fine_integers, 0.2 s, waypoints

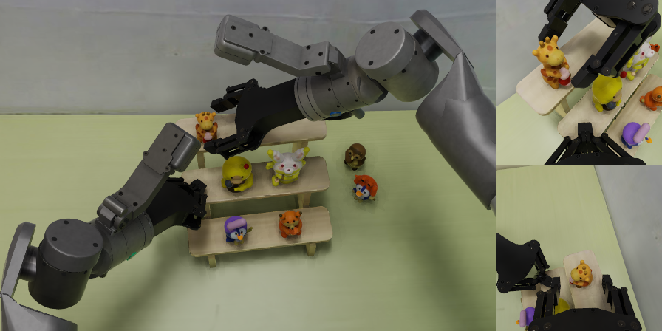R 551 94 181, 13 76 -64, 99 -17 0, 55. L 499 123 108, 61 -51 -61, -65 -76 -1, 0. Camera 121 75 905, 46 -2 -89, -4 -100 0
55114,9450,18105,-18583,-15677,-8711,5474,49888,12339,10824,24214,-8923,11962,0

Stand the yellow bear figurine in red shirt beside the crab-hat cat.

55279,10222,17415,-18611,-15699,-8687,5514,49794,12424,10612,24292,-8912,11854,0
